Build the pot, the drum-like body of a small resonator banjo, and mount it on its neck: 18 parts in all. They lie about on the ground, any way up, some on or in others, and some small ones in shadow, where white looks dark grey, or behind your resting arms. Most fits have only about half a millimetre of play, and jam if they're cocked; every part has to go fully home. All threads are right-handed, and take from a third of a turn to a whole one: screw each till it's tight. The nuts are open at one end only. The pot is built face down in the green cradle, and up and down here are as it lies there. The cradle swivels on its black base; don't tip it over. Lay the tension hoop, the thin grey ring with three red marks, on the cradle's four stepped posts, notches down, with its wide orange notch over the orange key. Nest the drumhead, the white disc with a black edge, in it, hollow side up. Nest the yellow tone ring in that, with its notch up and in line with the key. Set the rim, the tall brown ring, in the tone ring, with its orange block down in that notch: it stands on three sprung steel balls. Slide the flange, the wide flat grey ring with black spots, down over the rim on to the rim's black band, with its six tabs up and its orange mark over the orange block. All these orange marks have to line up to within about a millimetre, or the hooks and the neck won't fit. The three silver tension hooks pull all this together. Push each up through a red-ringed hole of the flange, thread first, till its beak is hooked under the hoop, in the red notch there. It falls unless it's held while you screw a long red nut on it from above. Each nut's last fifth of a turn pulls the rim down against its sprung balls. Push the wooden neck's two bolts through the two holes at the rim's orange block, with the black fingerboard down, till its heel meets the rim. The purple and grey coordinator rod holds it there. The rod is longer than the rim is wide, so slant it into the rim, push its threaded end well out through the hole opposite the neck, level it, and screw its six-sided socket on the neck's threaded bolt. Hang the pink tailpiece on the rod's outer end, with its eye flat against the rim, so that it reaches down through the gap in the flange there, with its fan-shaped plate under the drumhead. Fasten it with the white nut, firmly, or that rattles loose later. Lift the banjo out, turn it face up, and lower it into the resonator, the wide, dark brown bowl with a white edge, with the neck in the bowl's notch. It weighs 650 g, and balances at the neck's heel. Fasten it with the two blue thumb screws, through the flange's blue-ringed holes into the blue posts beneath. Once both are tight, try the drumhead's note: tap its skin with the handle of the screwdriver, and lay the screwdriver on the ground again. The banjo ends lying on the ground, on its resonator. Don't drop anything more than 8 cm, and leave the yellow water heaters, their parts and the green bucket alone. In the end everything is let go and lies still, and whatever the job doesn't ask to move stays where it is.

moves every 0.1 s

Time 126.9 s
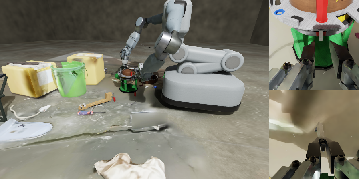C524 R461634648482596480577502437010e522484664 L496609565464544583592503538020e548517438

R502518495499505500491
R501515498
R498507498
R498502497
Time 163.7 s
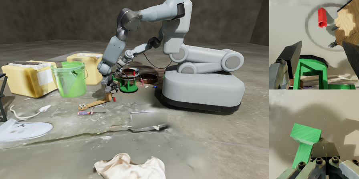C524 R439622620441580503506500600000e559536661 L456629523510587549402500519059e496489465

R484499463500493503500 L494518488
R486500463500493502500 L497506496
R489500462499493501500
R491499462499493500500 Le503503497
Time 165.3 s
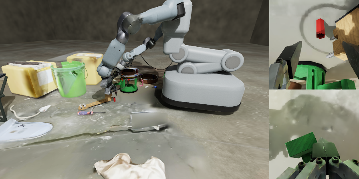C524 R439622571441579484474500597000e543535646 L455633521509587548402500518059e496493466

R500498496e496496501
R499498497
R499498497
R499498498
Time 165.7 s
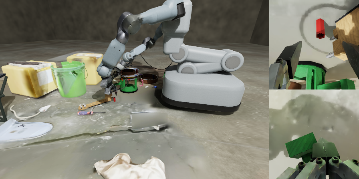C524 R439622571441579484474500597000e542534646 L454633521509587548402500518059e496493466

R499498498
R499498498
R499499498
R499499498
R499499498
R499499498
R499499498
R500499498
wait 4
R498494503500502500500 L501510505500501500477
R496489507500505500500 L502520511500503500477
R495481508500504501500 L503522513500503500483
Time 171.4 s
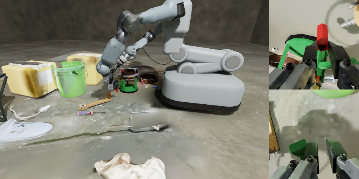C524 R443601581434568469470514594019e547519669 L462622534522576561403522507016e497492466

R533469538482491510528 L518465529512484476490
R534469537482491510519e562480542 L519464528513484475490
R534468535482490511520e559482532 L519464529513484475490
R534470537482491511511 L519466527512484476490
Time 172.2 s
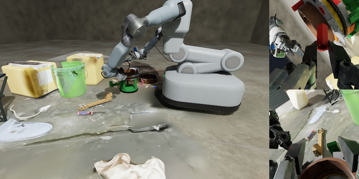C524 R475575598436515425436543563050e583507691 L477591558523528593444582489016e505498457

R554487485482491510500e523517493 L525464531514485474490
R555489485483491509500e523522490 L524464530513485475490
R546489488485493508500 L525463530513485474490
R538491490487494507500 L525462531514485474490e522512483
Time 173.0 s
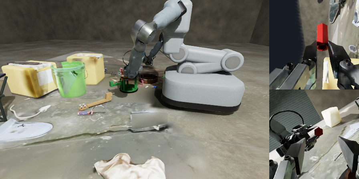C524 R499569591447483417422547541050e593517686 L491567578493492599500600508016e516504448

hold
L498500500
L498500500
L498500500
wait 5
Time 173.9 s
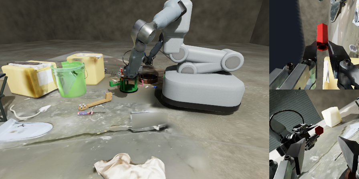C524 R499569591447483417422547541050e593517686 L490567578493492599499600508015e516504448

R496498492499499501486
R492497486498499502486
R493497489499499502490
R493498492e504511492
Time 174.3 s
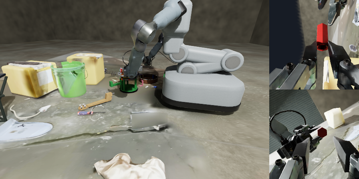C524 R497568587449481416420546539037e591520684 L490567578493492599499600508015e516504448

R492498492500500501500e506512491
R492496492
R494498494499501501500
R495498495
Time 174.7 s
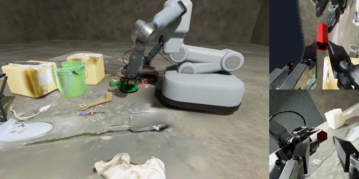C524 R495568584449480416420545538037e592524681 L490567578493492599499600508015e516504448

R495498494
R495498494e504508494
R495497493e505509492
R495497497
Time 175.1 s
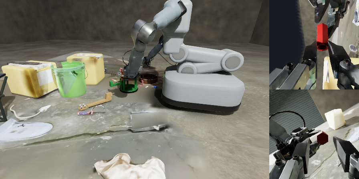C524 R493567581449480416419545539037e593526679 L490567578493492599499600508015e516504448

R497498499500500500463
R499499500500500500463
R499499500500500500474
R499499500500500500486
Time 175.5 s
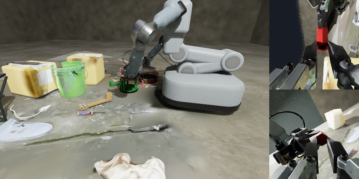C524 R493567581449480416420545539015e593526679 L490567578492492599499600508015e516504448

R499499500500500500486
R499499500500500500486
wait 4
L501501500500500500521
L501500500500500500521
L501500500500500499517
L500500500500500500505
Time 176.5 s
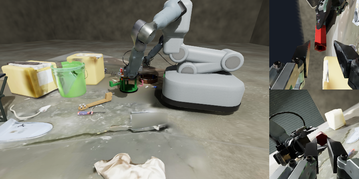C524 R493567581449480416419545538015e593526679 L490567578492492599500600508034e517504448

hold
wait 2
L501500494
L501501489
L501502487
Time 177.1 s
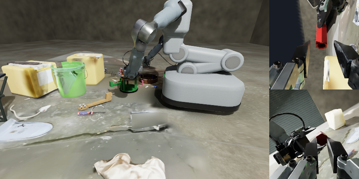C524 R493567581449480416419545538015e593526679 L490567576492491599499600509034e517503447

L501502492
L501501494
L501501493
L500502491
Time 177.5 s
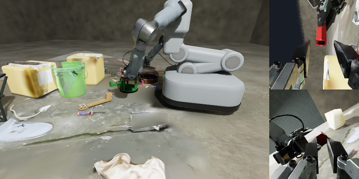C524 R493567581449480416420545538015e593526679 L491567573492492599499600508034e518502446

L500502491
L501502492
L501502495
L501501497
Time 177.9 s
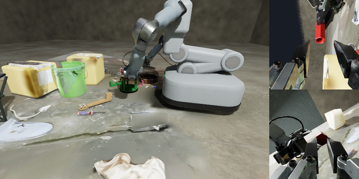C524 R493567581449480416420545538015e593526679 L491568570492492599499600508034e519502445

hold
hold
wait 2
L501508494499505505500
L502515488498510511500
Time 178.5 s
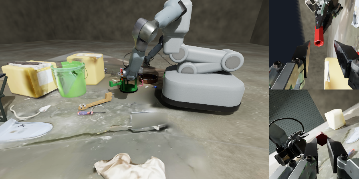C524 R493567581449480416420545538015e593526679 L493569569498492600495600508034e518502446

L496524481496514518500
L496528478495516521500
L493531476495517522506
L495531476495517522506
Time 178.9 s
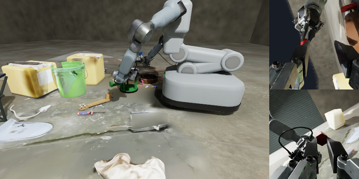C524 R493567581449480416420545538015e593526679 L494580560524501597468595507037e512504452

L494531476495517523507
L494530475496518523500
L494530476496518523500
L494530476495517523500e489501515
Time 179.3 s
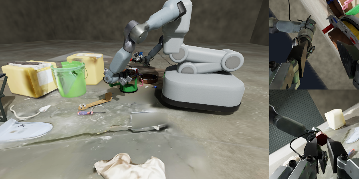C524 R493567581449480416420545538015e593526679 L495593550547519587442580514042e506505460

L496529476495517522500e491499512
L496527478496518522500
L496527479497519522506
L497528478496518522506
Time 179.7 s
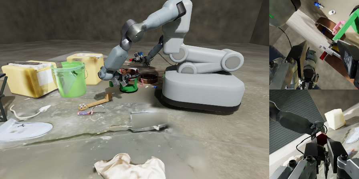C524 R493567581449480416420545538015e593526679 L495605540558541570425560528045e502503464

L497528478496518522507
L500526479497519522500
L500526479497519522500
L501525480497519521500
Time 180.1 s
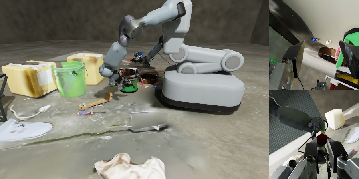C524 R493567581449480416420545538015e593526679 L494618530558564550419537546050e499498464

L501525479497518521500
L502525480497518521500
L504524479497519521506
L505524481497519521506
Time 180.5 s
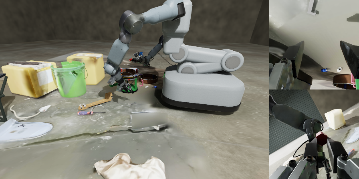C524 R493567581449480416420545538015e593526679 L493629519544584531426515566053e498491462

L505522483497517519506
L506520485497516517500e482475519
L504517488498513514500e470468540
L504513482496513511500
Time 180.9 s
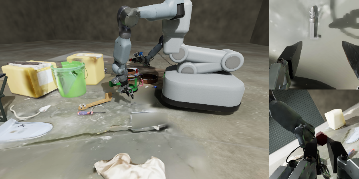C524 R493567581449480416420545538015e593526679 L494637516530593522437501578057e493484468

L503508484497507506500
L504502493499502501500e494494512
Le497497506
L499499501
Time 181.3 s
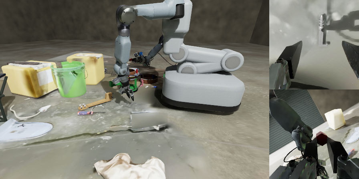C524 R493567581449480416420545538015e593526679 L495639511526595518442501581057e490481474

L499499502
L499499502
hold
hold
hold
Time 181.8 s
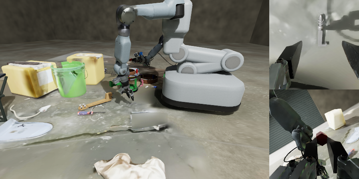C524 R493567581449480416420545538015e593526679 L495639512526595518442500581057e490481474

L503511502500501500472
L506522504499501501472
L508525503499500501479e493517526
L507521502500500500494e493514529
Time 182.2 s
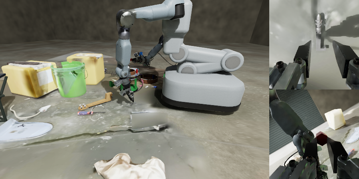C524 R493567581449480416420545538015e593526679 L497646514525595519442499581030e488486480

L503512497
L502511496
L502512500e496507521
L502509501e495504525
